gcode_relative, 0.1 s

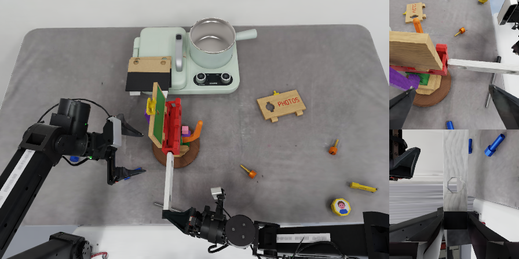R 84 45 146, 29 94 -18, -1 -18 -98, 28. L 234 123 201, 9 -76 -64, -99 -12 0, 91. Camera -12 -12 873, 42 -1 -91, -1 -100 0

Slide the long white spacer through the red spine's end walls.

T1 G91 G1 X2.6 Y-0.3 Z-0.1 A0.0 B-0.1 C-0.2 S23.5
T2 G91 G1 X0.0 Y0.0 Z0.0 A0.0 B0.0 C0.0 S90.8
